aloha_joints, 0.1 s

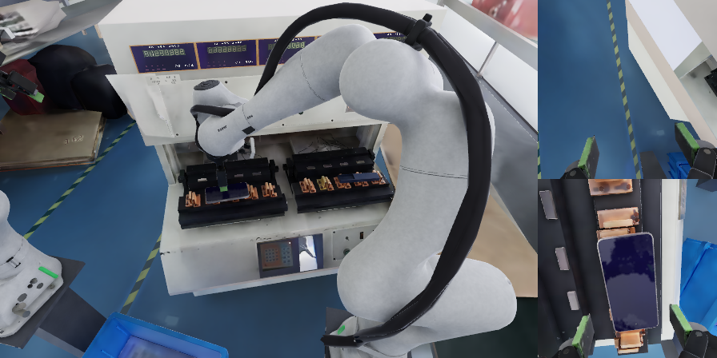R joints 5 33 50 -111 -32 128 141, 386 3 131, 0 0 -100, -93 -37 0, 87. L joints 7 -63 6 -160 1 126 11, 347 539 405, 48 0 -87, 1 -100 0, 88. Camera -229 -271 772, 71 13 -70, 18 -98 0
[0.114, -1.103, 0.112, -2.789, 0.013, 2.191, 0.189, 1.00, 0.093, 0.571, 0.873, -1.934, -0.563, 2.239, 2.465, 0.99]

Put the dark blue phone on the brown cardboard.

[0.114, -1.103, 0.112, -2.789, 0.013, 2.191, 0.189, 1.00, 0.103, 0.580, 0.863, -1.936, -0.575, 2.246, 2.474, 0.99]
